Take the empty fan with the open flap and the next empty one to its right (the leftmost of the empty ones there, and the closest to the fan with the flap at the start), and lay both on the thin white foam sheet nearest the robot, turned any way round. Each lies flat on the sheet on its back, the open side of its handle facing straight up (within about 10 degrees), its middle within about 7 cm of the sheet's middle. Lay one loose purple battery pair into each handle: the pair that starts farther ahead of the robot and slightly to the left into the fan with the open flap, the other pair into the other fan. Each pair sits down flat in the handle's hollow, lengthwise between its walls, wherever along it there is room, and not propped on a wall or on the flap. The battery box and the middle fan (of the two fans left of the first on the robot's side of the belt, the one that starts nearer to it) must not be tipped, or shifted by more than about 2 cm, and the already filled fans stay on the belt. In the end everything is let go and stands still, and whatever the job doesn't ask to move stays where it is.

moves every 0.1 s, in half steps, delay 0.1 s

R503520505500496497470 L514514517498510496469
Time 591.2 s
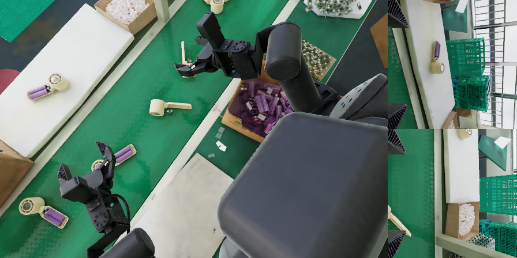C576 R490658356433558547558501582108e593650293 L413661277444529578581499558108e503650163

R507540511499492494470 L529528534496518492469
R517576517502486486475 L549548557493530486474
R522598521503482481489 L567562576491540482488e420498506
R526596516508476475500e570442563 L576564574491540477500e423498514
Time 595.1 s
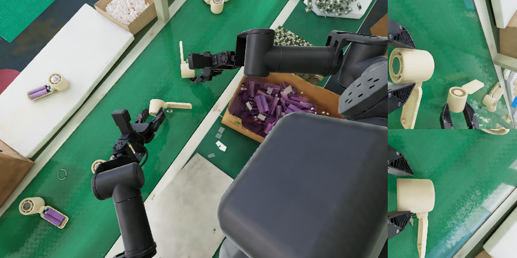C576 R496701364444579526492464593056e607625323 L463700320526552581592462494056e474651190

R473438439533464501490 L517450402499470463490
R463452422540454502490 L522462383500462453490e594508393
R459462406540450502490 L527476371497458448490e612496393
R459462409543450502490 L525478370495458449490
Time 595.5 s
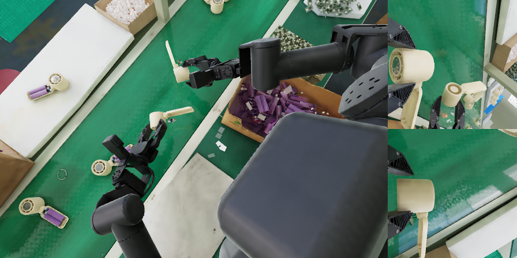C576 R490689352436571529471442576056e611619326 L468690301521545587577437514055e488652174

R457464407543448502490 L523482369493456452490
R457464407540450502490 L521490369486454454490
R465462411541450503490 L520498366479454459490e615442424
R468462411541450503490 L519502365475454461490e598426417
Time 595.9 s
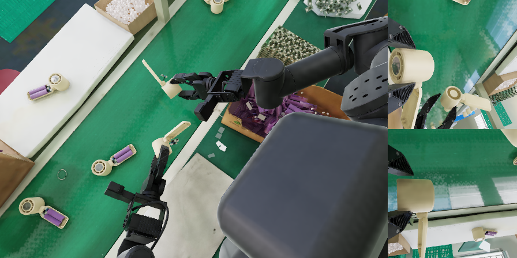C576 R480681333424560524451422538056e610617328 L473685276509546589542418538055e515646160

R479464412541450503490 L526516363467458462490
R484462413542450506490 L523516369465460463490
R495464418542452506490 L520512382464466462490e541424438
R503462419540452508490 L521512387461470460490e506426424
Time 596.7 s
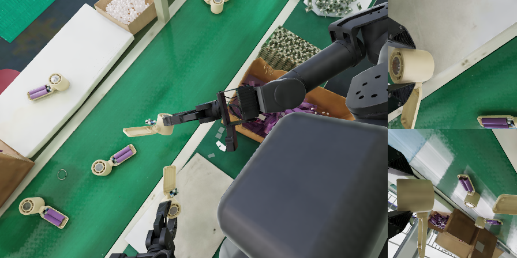C576 R478665296410543492466420451056e612609332 L481689229513582555469450581055e528623136

R540460421538450514490 L523504425460494451490
R544458419537450515490 L521504431463492451490
R546462423538452514490 L509518448471492463490e423488477
R544462422538452514490 L505532460478494474490e420480475
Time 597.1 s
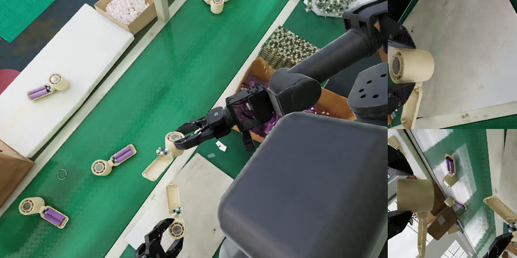C576 R487657278413540470497436423056e615601333 L485690214541585534452488587055e513620128

R539480425537456512490 L509536474487500484490
R535496427534460513490 L505536488495500493490
R530522426532464511490 L501520498e458482488
R527540426532468511490 L500506500e449468481
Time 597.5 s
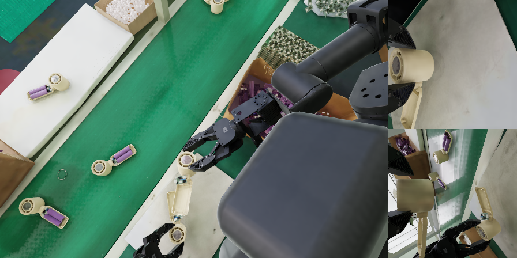C576 R495656262422543455528460413056e615600333 L486696210548583529449499586055e503618126

R525568427529476509490 L505500494
R522588427526482506490 L507500498
R523604428525484505490 L504500501e471480491
R522608430525486505490 Le464476491
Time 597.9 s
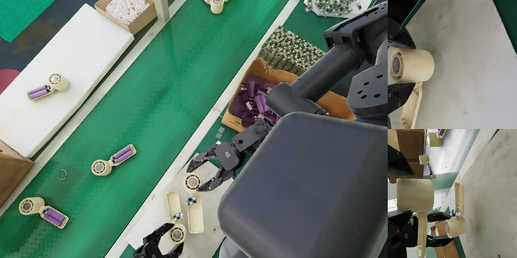C576 R499671249426549453546484412056e609612331 L486697210548583529449499586055e497614123

R520604441519490503490 L504500495
R517596452512492502490
R509572476507496501490
R506550489 Le473482495
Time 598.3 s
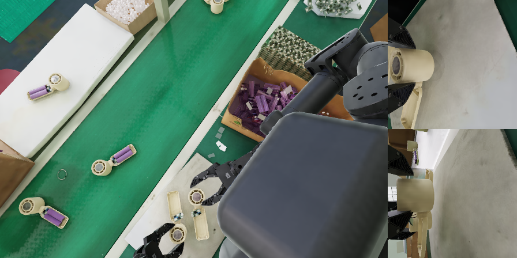C576 R502691239428553454552497415056e605624325 L486697210548583528450500586055e494612122

R501522498 Le474484497
R501508498
hold
hold
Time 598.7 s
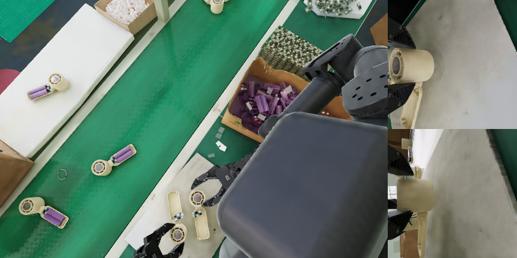C576 R502695238428553455552498415056e604627324 L486697210548583528450500587055e492610122

hold
hold
hold
hold
hold
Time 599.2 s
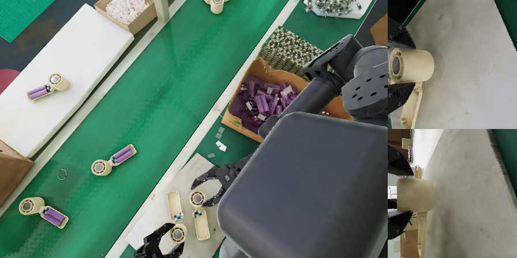C576 R502695238428553454552498415056e604627323 L486697210548583528450500586055e491610122

R502504501 L500504500
R503510500 L502510501
R506520499500498500490 L503520500
R508526499 L503526500
R507522501 L501522498
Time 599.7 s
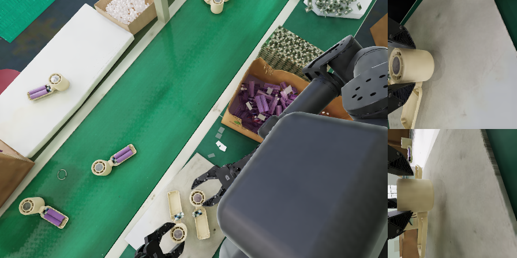C576 R503698238428553454553498415056e604627323 L487700210548583528450500586055e491611122

R507518498497500500490 L501516498
R503508497497498500521 L500508500500502500521
R504506498500500500521 L500504500500502500521
R500500500500500500518 L500502500500502500518
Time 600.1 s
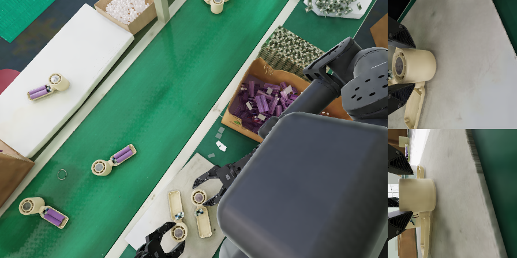C576 R504700238429552453553497416063e604627323 L487702210548583528450500587063e490612123

R501500498500500500507 L500502500500500500507
hold
hold
hold
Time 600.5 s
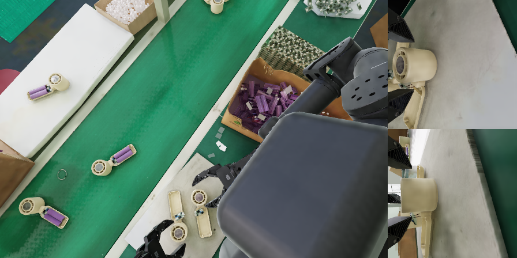C576 R504700238428552453553497415076e605627323 L487702210549583528450500587075e490611123

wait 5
R512486507 L492480494
R523472516 L485462490
R534456531497506495482 L465438486499506504500
R538444539495510491482 L449422483499510507500
R519444549488524480486 L420428490496528523500
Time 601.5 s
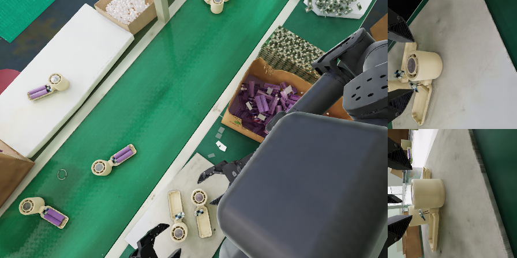C576 R509694241429553454551494414067e609621325 L482693207549583527452500588075e489608121

R501448555480536471495 L397442495495542535500e406460507
R486444554476542470500 L402460499497540550500e433456502
R482448556476544467500 L417478491498534558500
R484448560477542468500 L437480492499530548500
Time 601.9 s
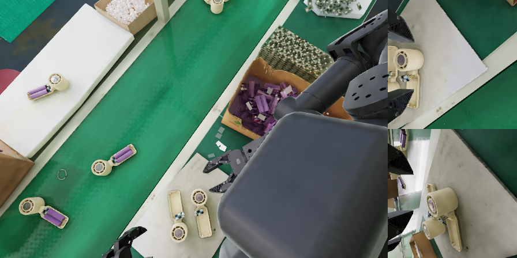C576 R511684251431563463522470407058e614612329 L463683206527595513478493597075e477601122

R486446567479542469500 L433478496498528543500
R493448580482538469500 L421464507494532523500e422460518
R500446588480534471500 L414452519487536503500e368444543
R507446604483532473500 L411454520484530494500
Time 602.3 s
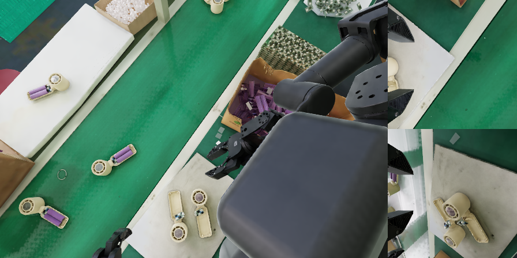C576 R511674263440574469485452414058e615602332 L449677206508599507502493600075e471596123

R513446615486530473500 L427460520486524488500
R524452621487526471500 L457478514494512495500
R531456625489526473500 L481494505
R544466620489528470500
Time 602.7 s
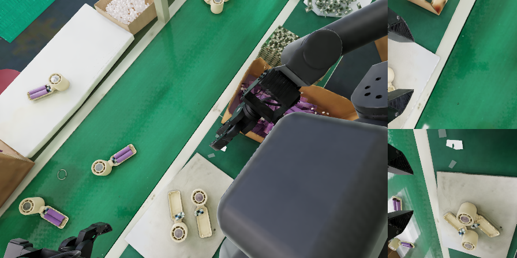C576 R518663286454583469454448428058e621584332 L437671209513599498516500599075e452589132

R555476609485528464500
R570492594485530459500
R580502585485532456500 Le495488503
R595512571484532450500 Le495486503
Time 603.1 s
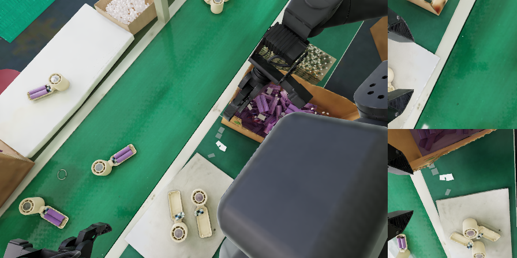C576 R533661304474590465426458447058e625576330 L437671209513599498516500599075e452589132

R602520564484534448500
R605524559483534449500
R607526555481534448500
R589540546485528456500
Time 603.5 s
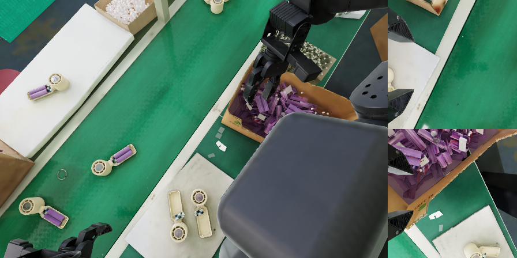C576 R551664314497591458407482468058e625575329 L437671208513599498516500599075e452588132

R570552535490522465500
R538552516493512481500
R515548507496506492500
R503526500
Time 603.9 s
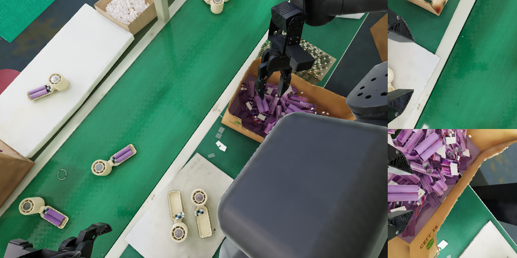C576 R563674321510587452402500480058e624578330 L437671208513599498516500599075e452587132

R500508500
hold
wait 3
R499514502500500497500
R499528502501498493500
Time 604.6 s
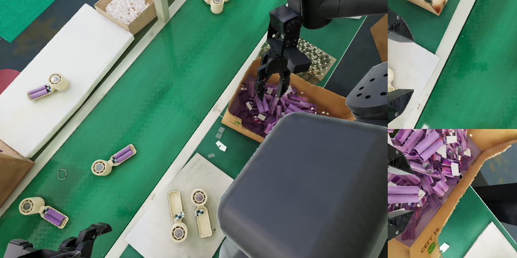C576 R564676321511587451402501481058e623581331 L437671208513599498516500599075e452587132

R500546500502498486500
R499558502501498483500
R498552499499498489500
R500540497
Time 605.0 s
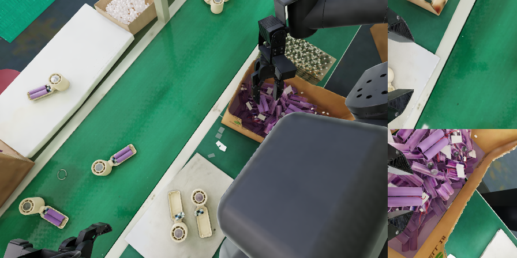C576 R564686321519586452403510479058e620590333 L437671208513599498516500599075e452587132

R504526501
R504518498
R501510498500500500466
R501504498500500500466
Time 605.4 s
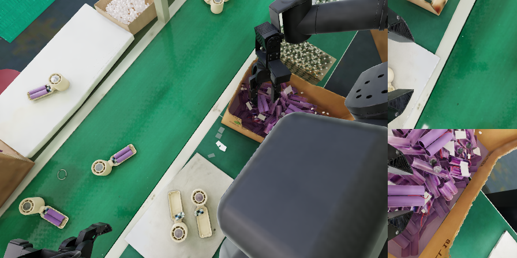C576 R564691321521585452403512479050e618594333 L437671208513599498516500599075e452587132

R500500500500500500475
R500500500500500500489
R500500500500500500489
R500500500500500500489
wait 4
R500476500
R500452497
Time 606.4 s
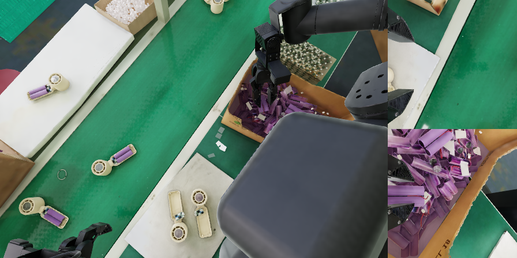C576 R564690321520585452403512479035e618593333 L437671208513599498516500599075e452587132

R491420492499496504490
R482398485496492507490
R467390470495484512490
R458394457493480518490
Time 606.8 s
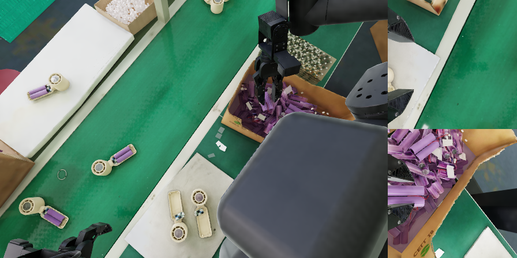C576 R562674317520584449403508475035e621586333 L437671208513599498516500599075e452587132

R442412444492478519490
R435426438493478520490
R417458428495482522490
R410482427499484520490
